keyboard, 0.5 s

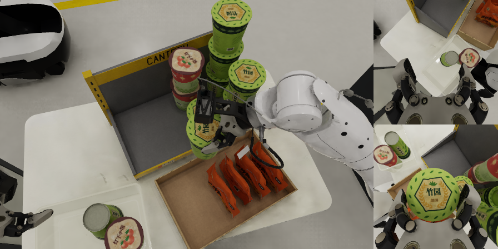R 45 600 293, -70 71 8, 12 1 99, 115. L -341 599 122, 38 70 60, 85 0 -53, 103. Camera 897, 0 89 46, 100 0 0

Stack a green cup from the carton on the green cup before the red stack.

R> d6 r10 w100 e6 x41
